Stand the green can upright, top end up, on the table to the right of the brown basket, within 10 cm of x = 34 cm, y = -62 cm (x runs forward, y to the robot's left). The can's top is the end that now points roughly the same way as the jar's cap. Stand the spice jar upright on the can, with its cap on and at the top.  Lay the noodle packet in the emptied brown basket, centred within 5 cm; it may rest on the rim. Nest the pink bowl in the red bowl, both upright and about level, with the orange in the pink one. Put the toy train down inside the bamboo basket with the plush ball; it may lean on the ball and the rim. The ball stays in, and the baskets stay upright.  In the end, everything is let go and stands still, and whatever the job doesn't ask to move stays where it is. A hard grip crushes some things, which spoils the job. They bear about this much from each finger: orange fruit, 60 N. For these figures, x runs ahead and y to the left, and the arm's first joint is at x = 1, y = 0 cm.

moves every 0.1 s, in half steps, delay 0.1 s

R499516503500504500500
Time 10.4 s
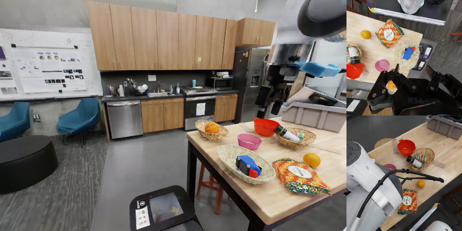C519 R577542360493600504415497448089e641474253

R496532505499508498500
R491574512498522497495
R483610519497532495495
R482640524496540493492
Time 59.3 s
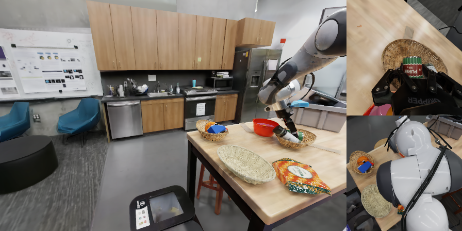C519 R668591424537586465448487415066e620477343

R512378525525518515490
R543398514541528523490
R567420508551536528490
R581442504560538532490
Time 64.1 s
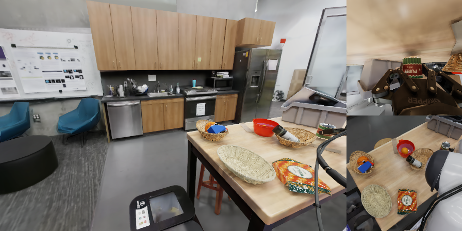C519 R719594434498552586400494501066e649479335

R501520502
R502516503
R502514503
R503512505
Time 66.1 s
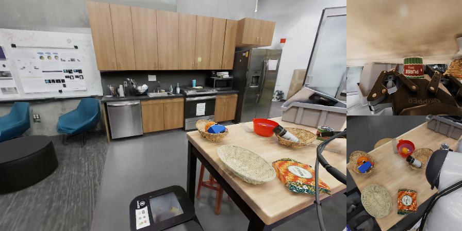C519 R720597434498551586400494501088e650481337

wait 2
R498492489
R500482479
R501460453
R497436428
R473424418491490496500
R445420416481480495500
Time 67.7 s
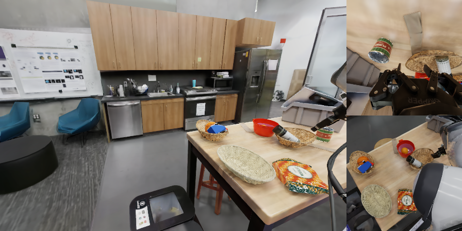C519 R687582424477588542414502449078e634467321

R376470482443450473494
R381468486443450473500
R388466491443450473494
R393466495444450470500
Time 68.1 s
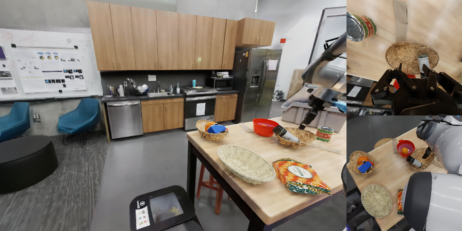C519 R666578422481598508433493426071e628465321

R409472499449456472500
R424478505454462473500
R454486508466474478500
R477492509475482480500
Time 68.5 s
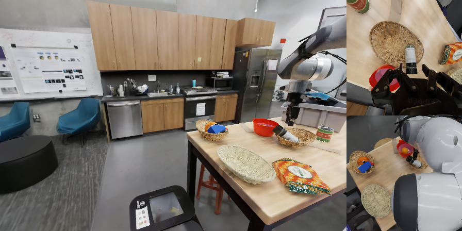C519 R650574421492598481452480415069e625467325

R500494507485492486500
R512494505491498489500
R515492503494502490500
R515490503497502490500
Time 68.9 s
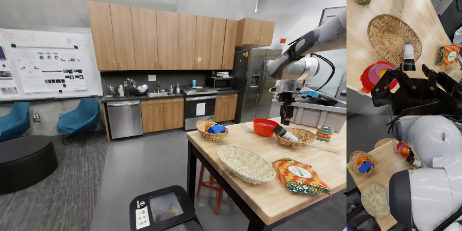C519 R648575422495597476455476414069e624468328

R513490502497504490500
R513492502498504492500
R510494501498504492500
R505496501
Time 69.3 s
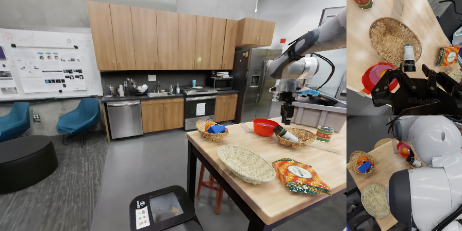C519 R649574422498597475454477414069e624468329

hold
hold
hold
hold
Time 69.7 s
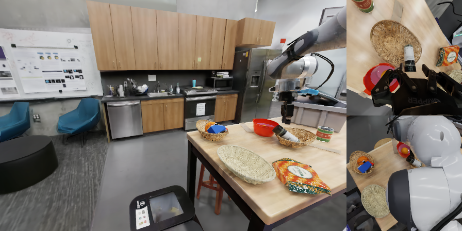C519 R649574422499597474453477415069e624469329

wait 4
R500526496503494505500
R498548492504490507500
R499564491508488509500
R499566491508488509500
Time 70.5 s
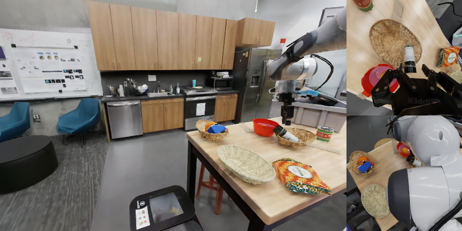C519 R650577422499596474455476414069e624469330

R497558490508492509500
R495548491509494508500
R493538495509496508500
R493532495509498508500
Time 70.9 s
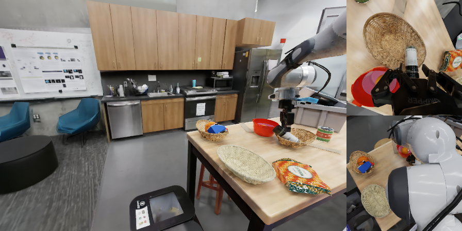C519 R650585420499597474458476412069e624470332

R493528495508500507500
R494524497508500507500
R494524497507500508500
R494526497507500508500
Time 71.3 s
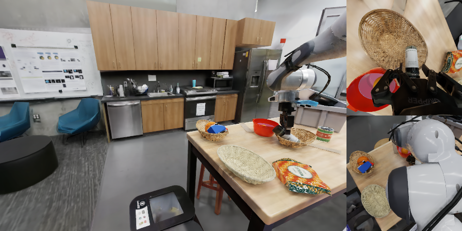C519 R650587419499597474458476412069e624470332

R493524500507500508500
R494520501508500507500
R494514501508500507500
R494510501508500507460
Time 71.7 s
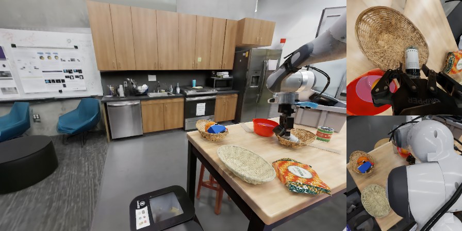C519 R650589419499596474458476412069e624470332

R494508501508500507460
R494508501508500507460
R496506498506498506460
R497502495505498504460
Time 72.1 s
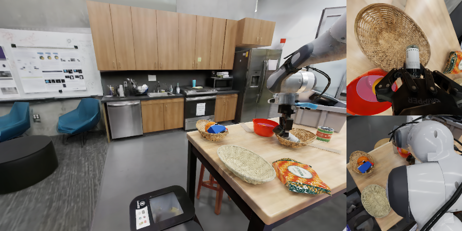C519 R650590420498597476459477412048e624470332

R497504495504498502460
R497504495501500502460
R498502497
R498502497
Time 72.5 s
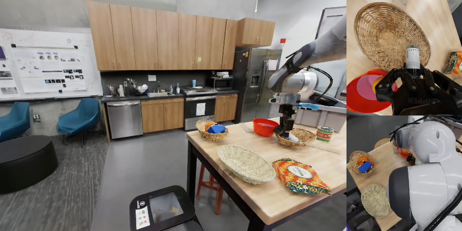C519 R650590420496597478459478411048e625470331

R498502497
R498502497
R498502497
R498502497
R498502497
R498502497
R498502497
R498502497
R498502497
R498502497
R498484497
R498468497
R512426500504506502490
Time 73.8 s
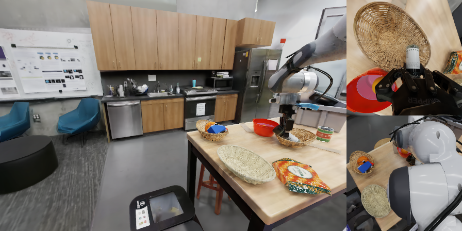C519 R649590419496597477459478411048e625469330

R524386505509512504490
R558362517525528511490
R588352525537540516490
R616366528546552520490
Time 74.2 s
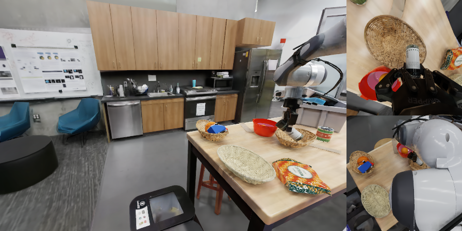C519 R655577421489599487450484415048e626467324

R632386532553556520490
R635420537555558519490
R629446536555558519490
R625470536555558519490
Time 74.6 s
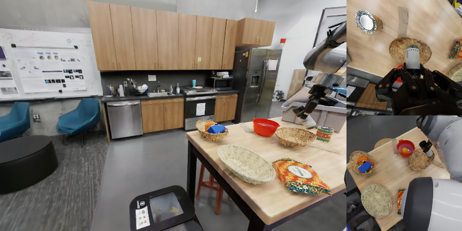C519 R675563425478596519427497432048e629464316

R624480539555558519490
R626484538554560517490
R630488540554560517490
R633492543554558517490
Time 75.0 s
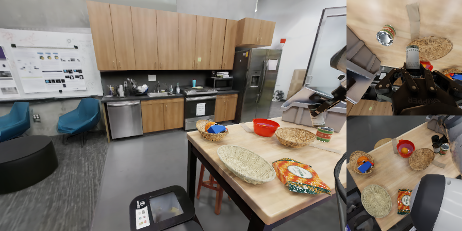C519 R692562429478584549410503456048e632464315

R636496544551556517490
R625500541546550515490
R615498542541544511490
R590492543531532505490
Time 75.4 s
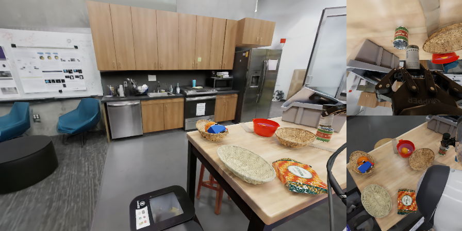C519 R710564431489566575401499486048e636466319

R569484543522522501490
R544478539513510499490
R528474537509504495490
R519472533506500494490
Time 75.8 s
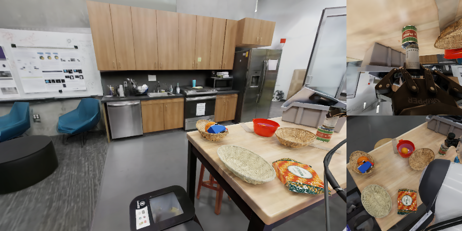C519 R718566433497557582400495500048e639468323

R517474529506498494490
R514476529503498494490
R514476529503496494490
R512480525503498494490
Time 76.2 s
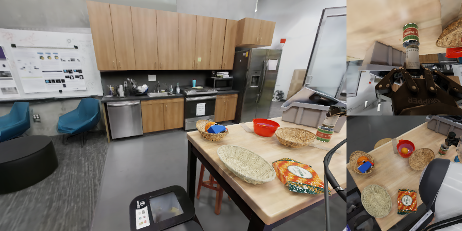C519 R719564434498556583400496500048e639469323

R506490518
R502498511
R498502504
hold
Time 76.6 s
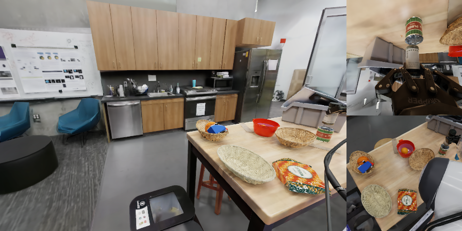C519 R720563437498556583400498499048e639469324

hold
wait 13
R496508498
R496514498
R496520498
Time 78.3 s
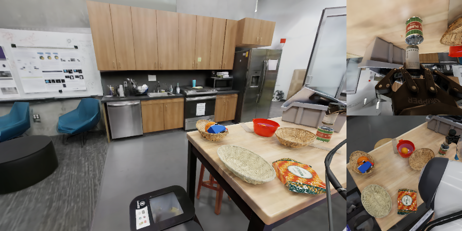C519 R720563437498555583400498499048e639469324

R497520499
R500522500
R501524502
R502524503
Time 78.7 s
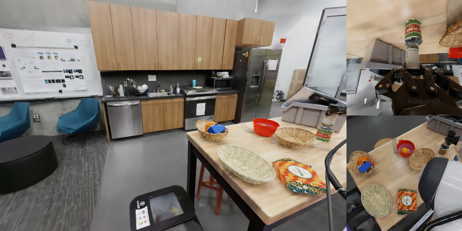C519 R719565436499555583400498499048e639469325

R503524505
R503522505
R504518507
R504514507
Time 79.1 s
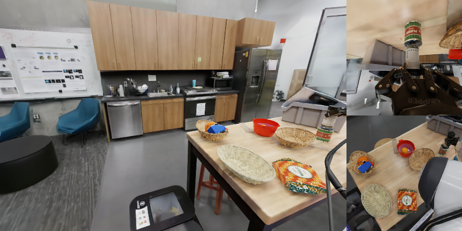C519 R719567436499555583400498500048e639470325

R504512507
R504510507
R504510507498498501528
R504510507498498501528
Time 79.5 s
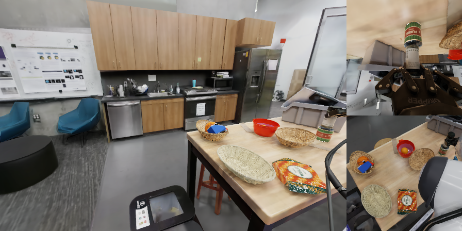C519 R719567436499556583400498500048e640470325

R502506508500498500528
R502502508501498502521
R501500506501498502512
R500500504
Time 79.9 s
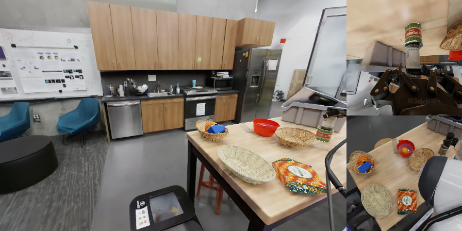C519 R720568436499556583400498499076e640470326

hold
hold
hold
hold
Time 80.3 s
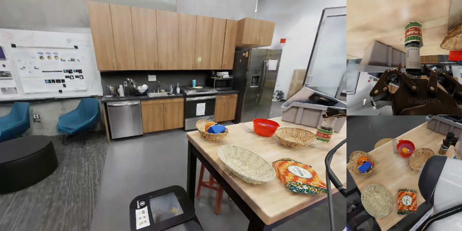C519 R720568437498556583400498499076e640471327

hold
hold
hold
hold
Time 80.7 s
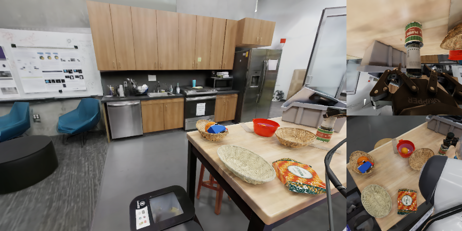C519 R720568437498555583400498499076e640471327

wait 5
R501492490
R501482481
R501458458
R498436437
R478430418497492502500
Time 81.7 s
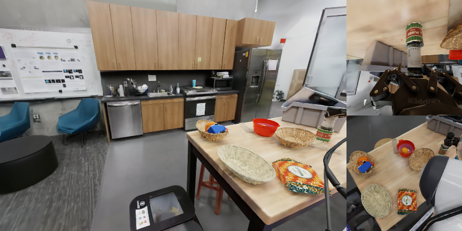C519 R722565434498556583400498499076e640469324

R455434406491482505500
R411464406480464509500
R380490412471450514500
R360514417465442516500
